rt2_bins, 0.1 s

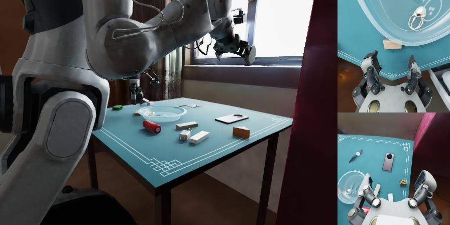R 456 -248 266, 80 12 -58, 14 -99 -2, 121. L 272 181 67, 0 -2 -100, -62 -78 1, 78. Camera -192 -656 259, 61 75 -25, 78 -63 0

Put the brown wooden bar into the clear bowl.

0 128 128 128 128 128 128 0 129 128 128 128 128 129 90
